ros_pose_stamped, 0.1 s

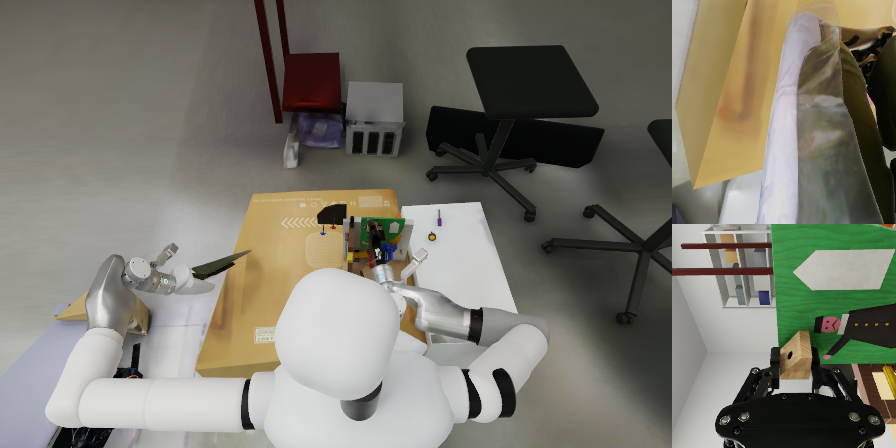R 493 -78 272, 99 12 1, 1 0 -100, 24. L 384 417 113, 19 -48 -86, 19 -84 51, 70. Camera -160 33 1250, 56 -1 -83, -4 -100 -1
right_pose: {position: {x: 0.4932, y: -0.0784, z: 0.2718}, orientation: {x: -0.527, y: 0.466, z: -0.470, w: 0.533}}
right_gripper: {position: 0.0240}
left_pose: {position: {x: 0.3837, y: 0.4174, z: 0.1131}, orientation: {x: 0.956, y: 0.120, z: 0.068, w: 0.259}}
left_gripper: {position: 0.0704}

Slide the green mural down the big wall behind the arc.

right_pose: {position: {x: 0.5053, y: -0.0737, z: 0.2752}, orientation: {x: -0.515, y: 0.450, z: -0.485, w: 0.545}}
right_gripper: {position: 0.0000}
left_pose: {position: {x: 0.3838, y: 0.4176, z: 0.1130}, orientation: {x: 0.956, y: 0.121, z: 0.068, w: 0.259}}
